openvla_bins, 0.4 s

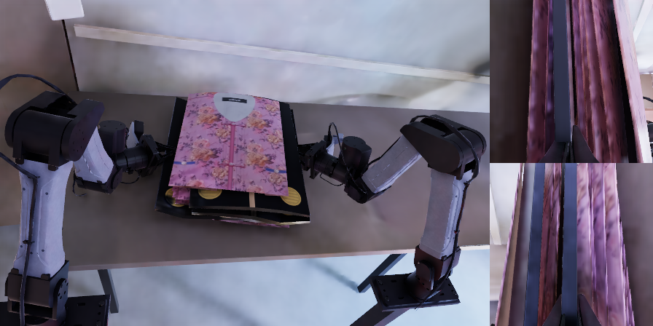R 141 -41 1013, -76 -41 51, 13 67 73, 8. L -199 -33 944, 70 -20 69, 47 -60 -65, 3. Camera 755, 17 -66 -73

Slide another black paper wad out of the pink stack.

130 134 132 128 141 115 0 121 124 121 130 143 113 0
